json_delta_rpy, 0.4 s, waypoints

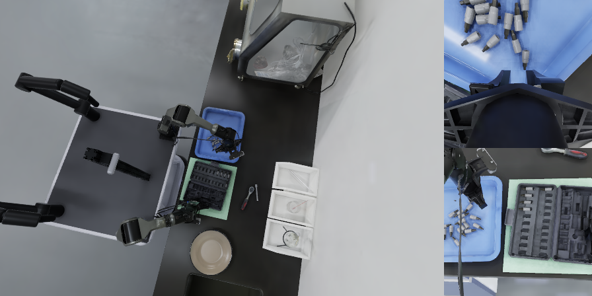R 267 -75 30, 3 35 -94, 100 5 5, 0. L 386 247 48, 3 -6 -100, 82 58 -1, 21. Camera 400 -88 1337, -4 25 -97, 98 20 1

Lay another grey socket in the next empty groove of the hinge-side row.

{"right": {"position": {"x": -2.7, "y": -0.7, "z": -10.9}, "rotation": {"roll": -0.8, "pitch": 1.2, "yaw": -0.4}}, "left": {"position": {"x": 6.8, "y": 16.2, "z": -2.9}, "rotation": {"roll": 3.7, "pitch": -1.8, "yaw": -0.1}}}
